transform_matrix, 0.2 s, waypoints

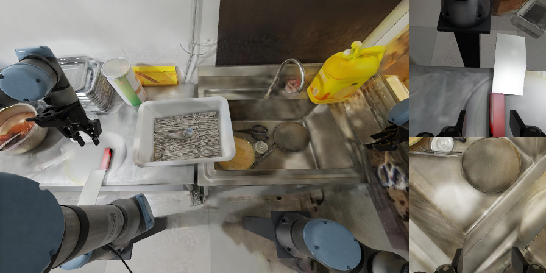R 340 -699 131, 12 12 -99, 71 -71 0, 57. L 323 434 186, -47 -3 -88, -6 100 0, 52. Camera 80 -8 757, 42 0 -91, -1 -100 -1
right matrix: 0.697 0.707 0.122 0.340 0.696 -0.708 0.120 -0.699 0.171 0.002 -0.985 0.131; gripper: 0.057
left matrix: -0.882 -0.063 -0.468 0.323 -0.054 0.998 -0.032 0.434 0.469 -0.002 -0.883 0.186; gripper: 0.052

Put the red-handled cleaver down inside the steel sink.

right matrix: 0.696 0.707 0.124 0.340 0.697 -0.707 0.119 -0.699 0.171 0.003 -0.985 0.131; gripper: 0.058
left matrix: -0.939 -0.043 -0.342 0.316 -0.042 0.999 -0.011 0.449 0.342 0.004 -0.940 0.123
